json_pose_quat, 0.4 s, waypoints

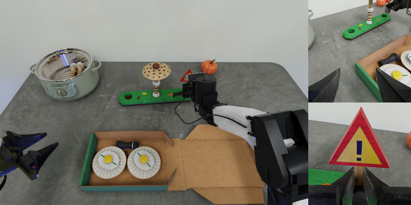R 614 -175 89, 91 19 -38, 20 -98 0, 10. L 297 247 185, 75 -52 -42, -57 -82 0, 48. Camera 73 -34 605, 65 0 -76, 0 -100 0
{"right": {"position": [0.614, -0.175, 0.089], "rotation": [0.057, -0.826, -0.084, -0.554], "gripper": 0.010}, "left": {"position": [0.297, 0.247, 0.185], "rotation": [0.160, 0.804, -0.251, 0.514], "gripper": 0.048}}

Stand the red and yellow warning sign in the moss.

{"right": {"position": [0.630, -0.172, 0.075], "rotation": [0.059, -0.818, -0.083, -0.565], "gripper": 0.000}, "left": {"rotation": [0.160, 0.805, -0.251, 0.514], "gripper": 0.049}}
